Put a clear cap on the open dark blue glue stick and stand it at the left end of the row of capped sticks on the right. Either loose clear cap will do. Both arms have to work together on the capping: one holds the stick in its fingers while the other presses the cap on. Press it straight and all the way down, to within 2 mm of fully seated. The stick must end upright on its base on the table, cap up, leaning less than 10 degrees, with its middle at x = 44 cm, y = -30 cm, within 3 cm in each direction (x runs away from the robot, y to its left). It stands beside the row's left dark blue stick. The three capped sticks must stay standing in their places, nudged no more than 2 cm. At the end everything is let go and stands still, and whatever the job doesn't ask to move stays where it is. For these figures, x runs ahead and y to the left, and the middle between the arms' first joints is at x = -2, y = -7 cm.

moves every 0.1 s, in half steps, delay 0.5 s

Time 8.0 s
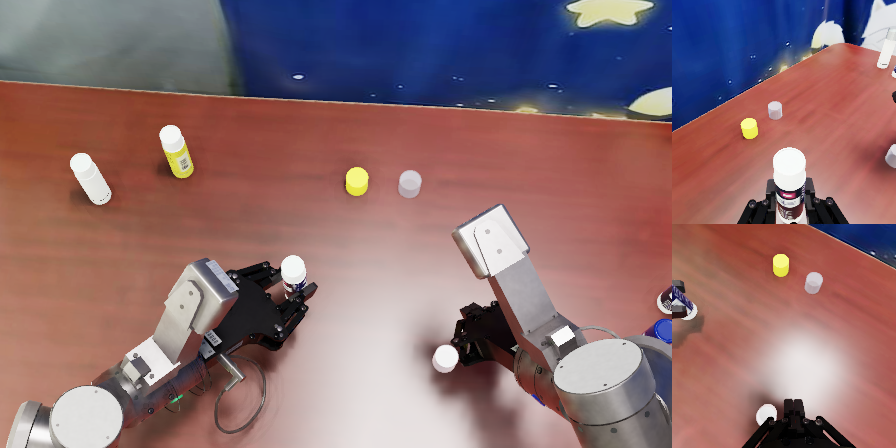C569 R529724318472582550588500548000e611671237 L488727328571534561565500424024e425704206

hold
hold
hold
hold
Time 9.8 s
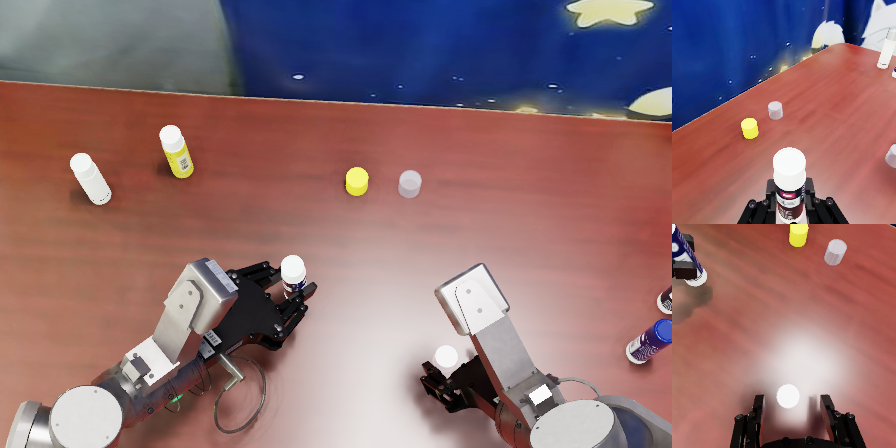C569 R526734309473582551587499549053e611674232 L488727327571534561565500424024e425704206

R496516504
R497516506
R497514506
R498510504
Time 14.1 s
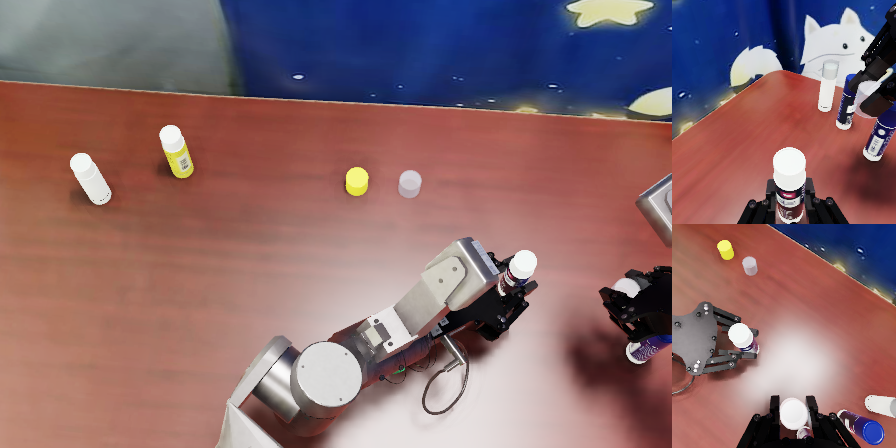C569 R565712321468582547583500556024e624649220 L547728328581535547550499414024e442707233

L530508499e495492537
L522508500
L520506498
L518504498
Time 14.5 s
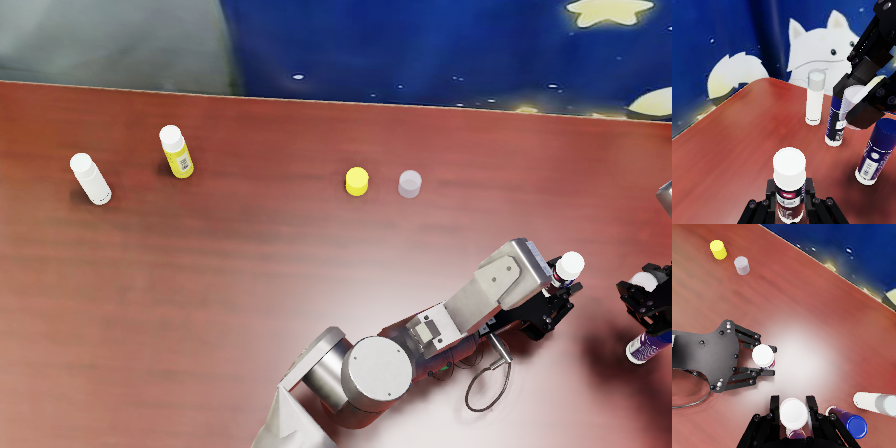C569 R568711322469582548583500555024e624648219 L558730328582535545548500412024e446706239

L516504498e494492525
L514504499e491492531
L514506501
L512504499
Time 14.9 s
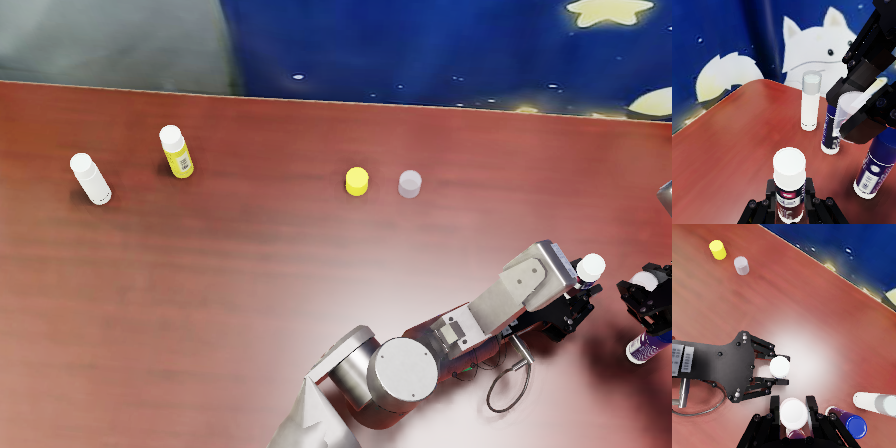C569 R568711322469582548583500555024e624648219 L563732328582535545548500412024e447704245

L508500499
Le495498511
Le495498509
hold
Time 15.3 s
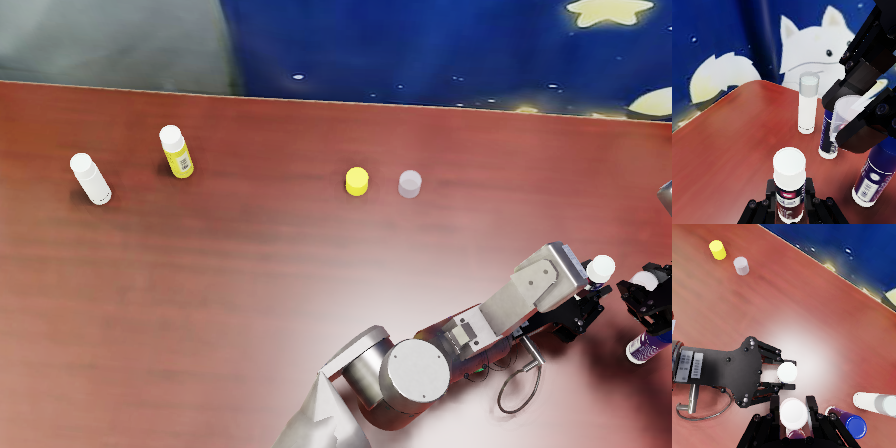C569 R568711322469582548583500555024e624648219 L566733328582535545548500412024e447703248

hold
hold
hold
hold
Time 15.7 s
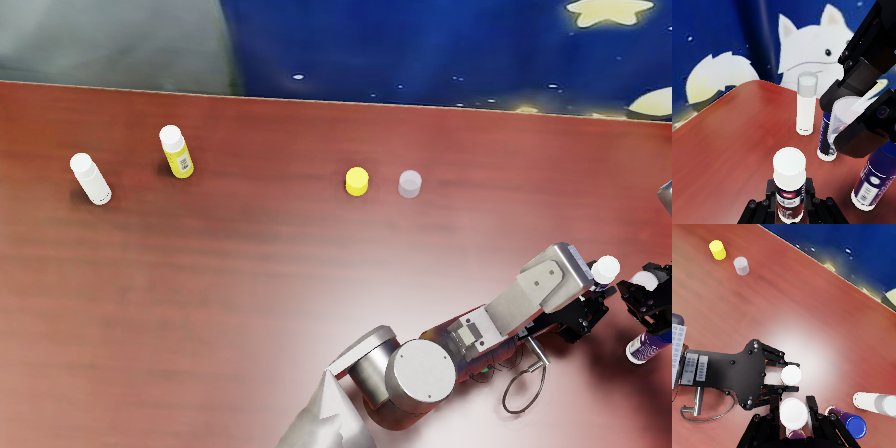C569 R568711322469582548583500555024e624648219 L567733328582535545548500412024e448702249

hold
hold
hold
R497500506
R491502513
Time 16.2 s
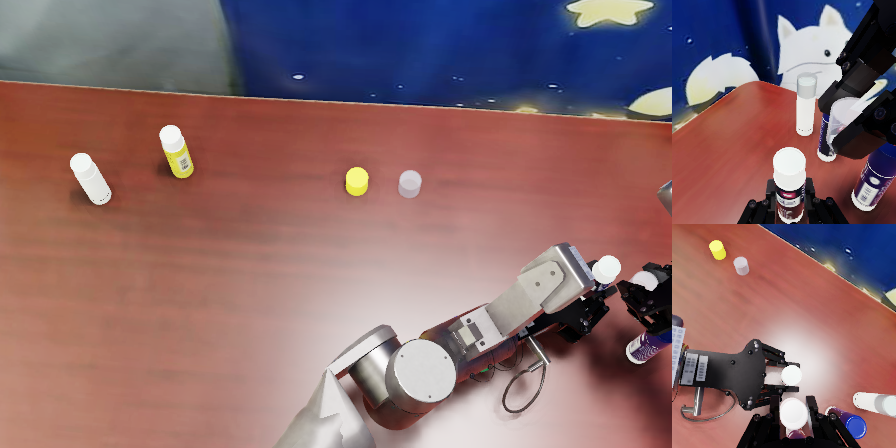C569 R568711322469582548583500555024e624648219 L567733328582534545548500412024e448702250

R487504515
R489504515 Le488494517
R489504515 Le484494522
R490504517
R490504517
R489504515
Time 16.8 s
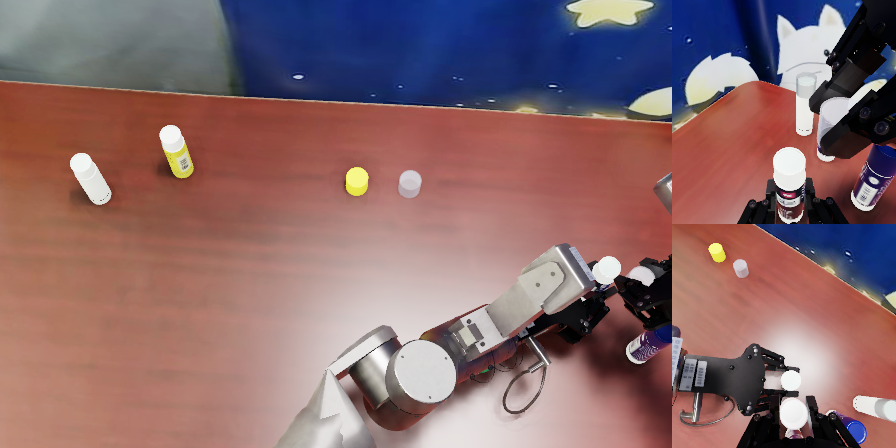C569 R567711324469582548583500555024e624649221 L567733328582534545548500412024e447702250

R489506513 Le488492519
R491510513 Le484492524
R495516509
R496518504
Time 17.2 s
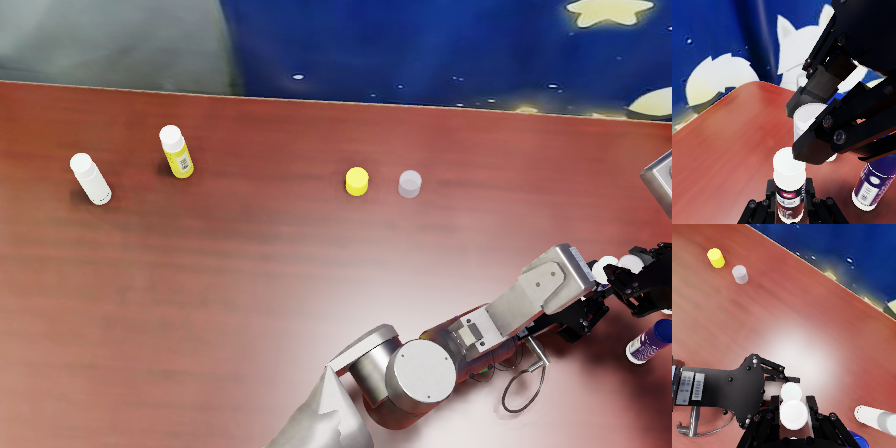C569 R565712327469582548583500555024e623651224 L567733328582534545548501412024e446702252

R498520500
R498524498
R500524498 Le488492519
R500522498e500496502 Le488492521
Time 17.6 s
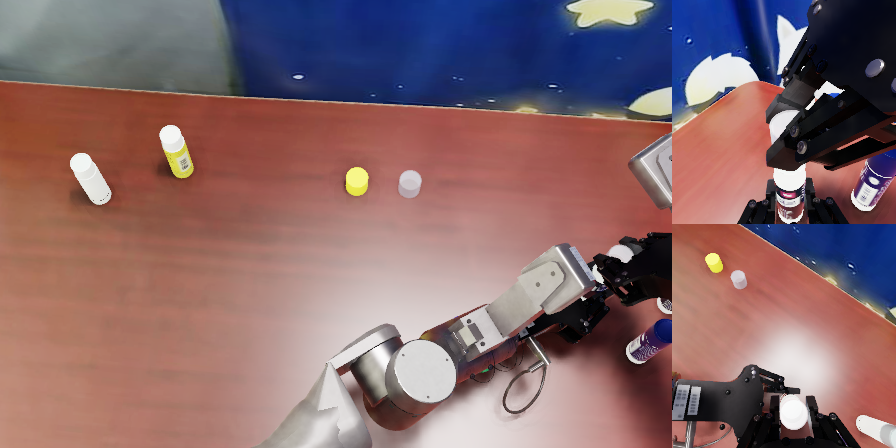C569 R563713330469582548583499555024e622653227 L567733328582534545548500412024e445701254

R502522496e502494502
R502520496
R503520494
R505524493
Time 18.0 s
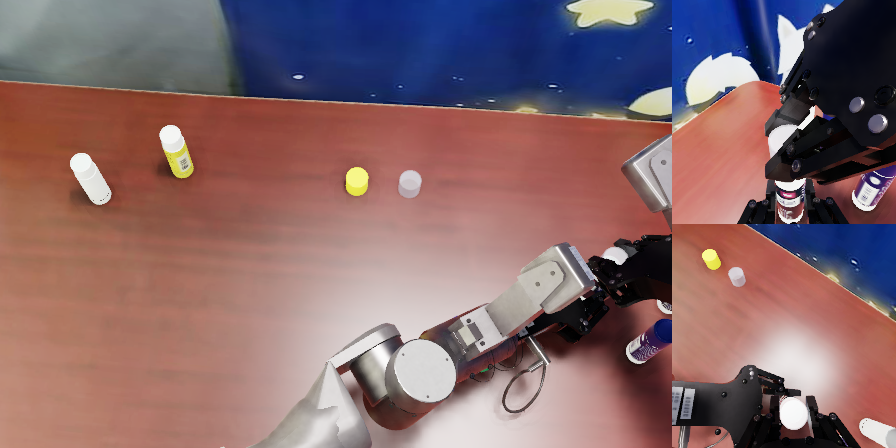C569 R563716330469582548583499555024e621654228 L567733328582534545548500412024e444701255

R505528491 L502504498
R505528493 L502506500e494492517
R505522493 L500508500e494490519
R504520496 L500506502
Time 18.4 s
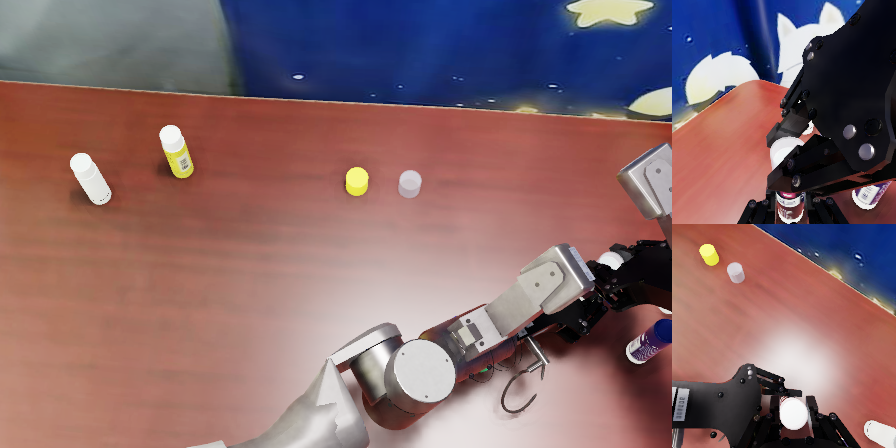C569 R563719330468582548583499555024e621654228 L567734328582535545548501412024e443700257

R506522495 L500506502
R506514495 L500504502
R506506495
R506506495
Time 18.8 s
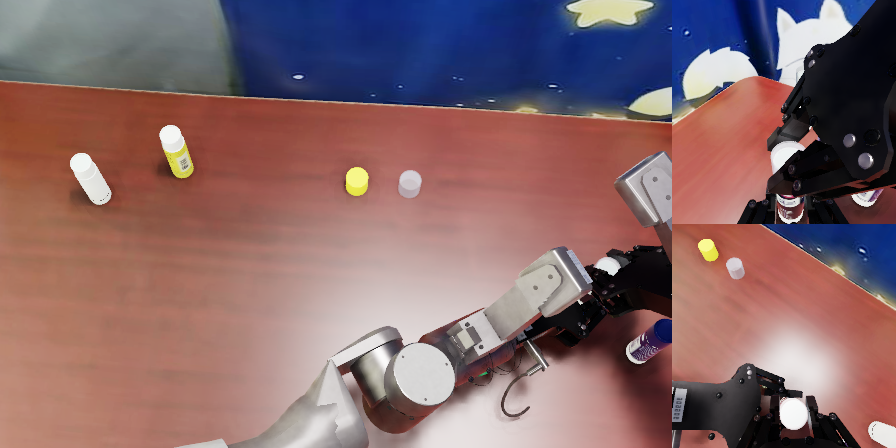C569 R563722330468581548583500556024e621654228 L567735328582535545548500412024e443699258

R506506495
R504506496
R504506496
R504506496
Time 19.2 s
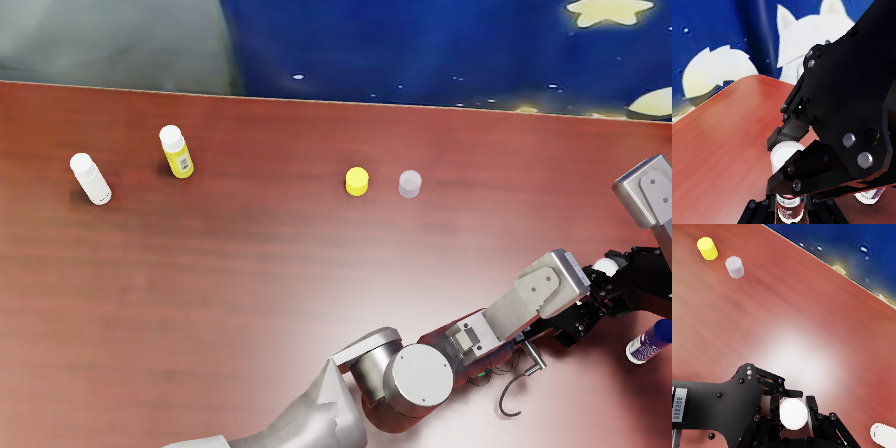C569 R563723330468581549583500556024e621655228 L567736328582535545548500412024e443699259

R504506496
R504506496
R504506496
R504506496498500498529 L500500502500500500530
R504506496498500498529 L500500502500500500530
R502504498500500500524 L498502500498500500525
R500500500500500502507 L498508498498500500507
L498508498
L498506498
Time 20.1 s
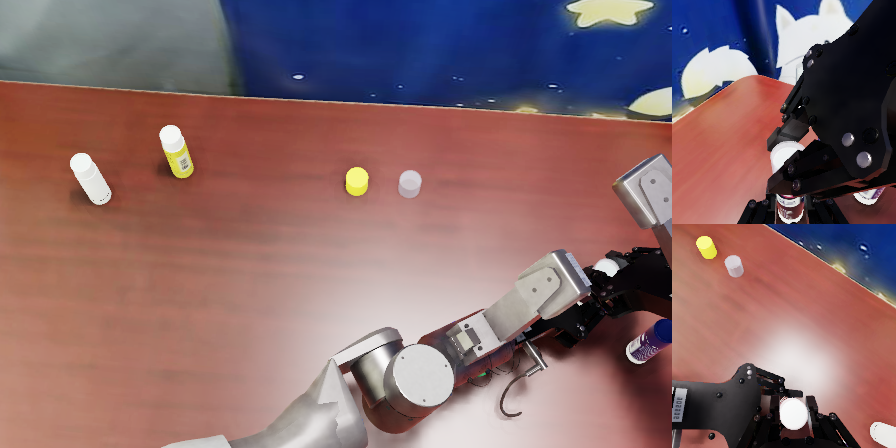C569 R563723330468582548583500556026e621655228 L567736328582534545548500412025e443698259

hold
R500496500 L498502496
R500492498 L494500497
R503472494 L479490488
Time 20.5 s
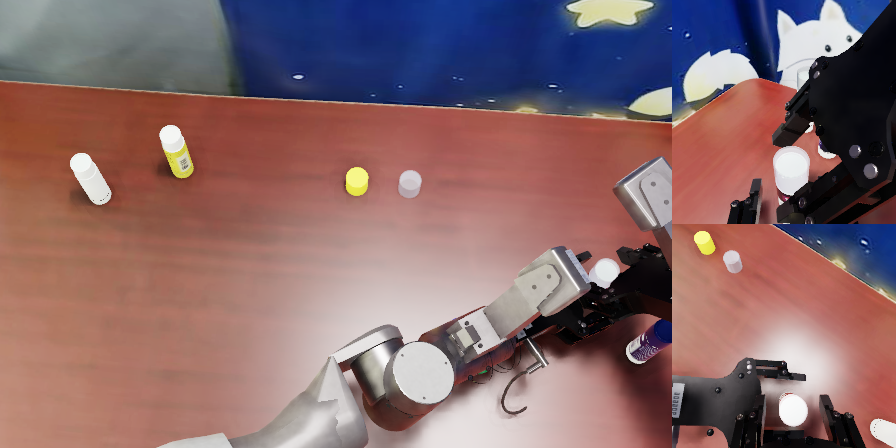C569 R564724329469582548583500555052e621655228 L567736329583534545548500412052e443698259

R505452491 L464480481
R509430489 L451462474
R509420487 L443448469
R509420487 L449436471
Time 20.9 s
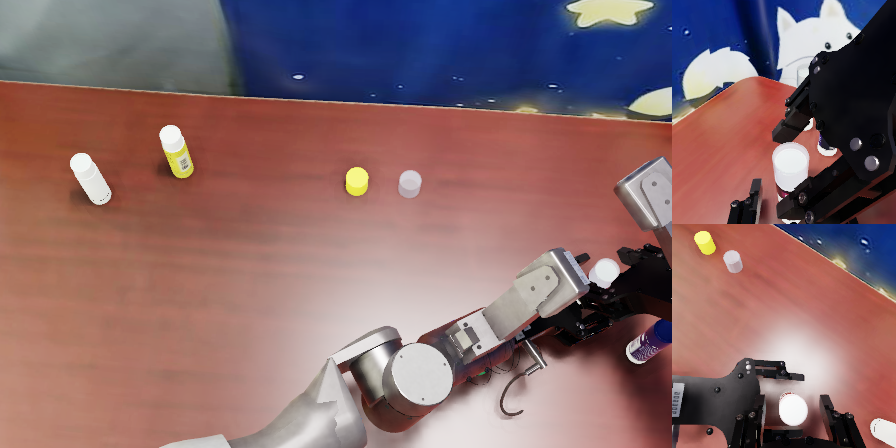C569 R564724329468582548583500555052e621654227 L567736328583534545548500412052e442699259

R509426489 L458432476
R505456493 L477454486
R502480500 L492482497
R498496498
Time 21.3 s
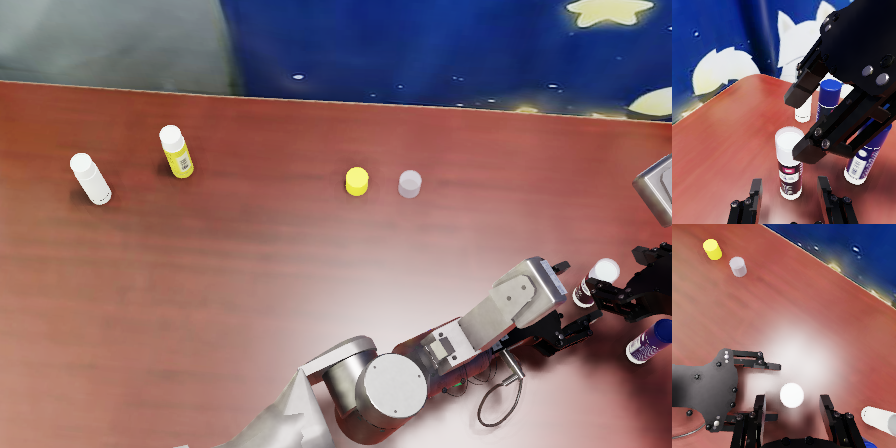C569 R565715326468583547583501555052e623651225 L559731324582535545548500412052e434700257

R496498500
R496498500
R496498500
hold
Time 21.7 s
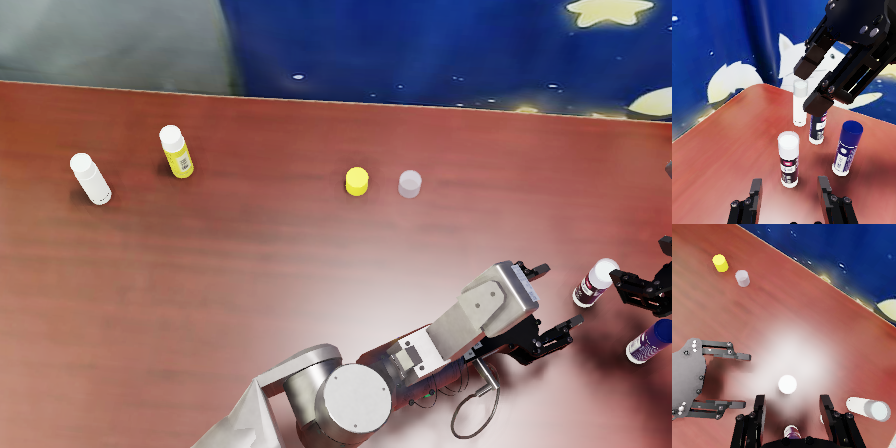C569 R567704324469582548583500555052e624647221 L553721320583534545548500412052e425699255

hold
hold
hold
hold
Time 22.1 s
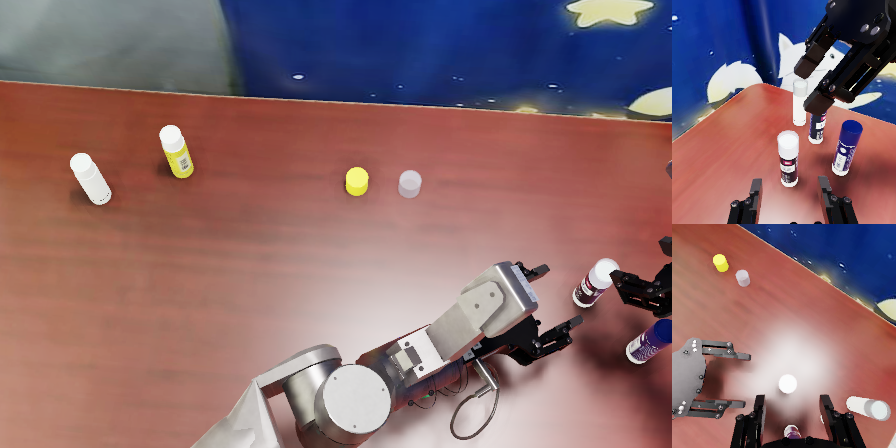C569 R567704324468582548583500555052e624647221 L552721320583534545548500412052e425699255

hold
hold
hold
hold
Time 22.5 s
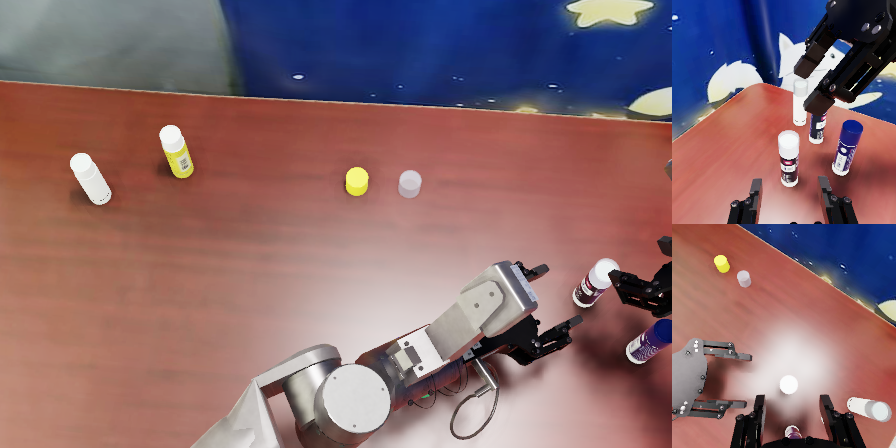C569 R567704324468582548583500555052e624647221 L552721320583534545548500412052e425699255

hold
hold
hold
hold
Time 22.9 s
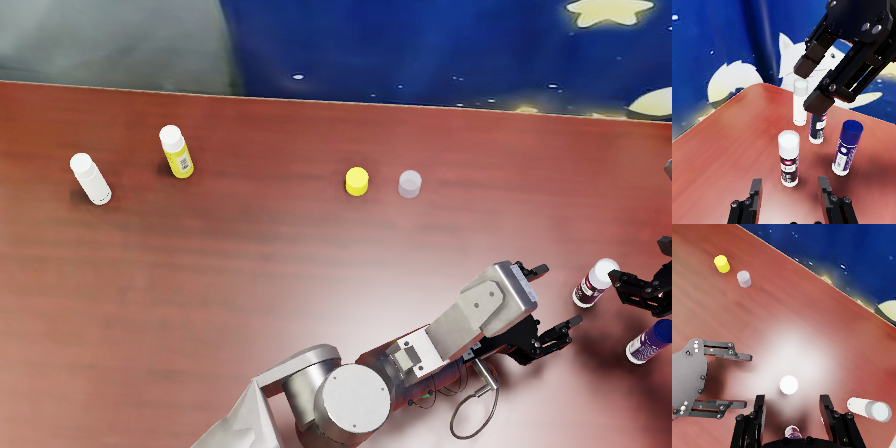C569 R567704324468582548583500555052e624647221 L552721320583534545548500412052e425699255

done
